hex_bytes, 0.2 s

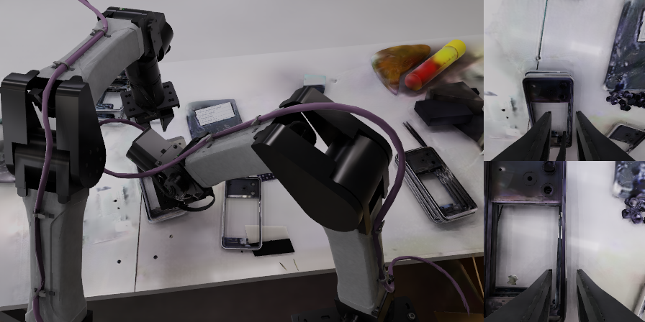R -121 673 421, -16 88 45, 94 -1 35, 22. L -175 597 526, -2 100 2, 94 1 35, 21. Camera 706, 0 81 59, 100 0 0

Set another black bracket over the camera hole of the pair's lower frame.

88C7EE76A830867820C0B800800800800800800C18
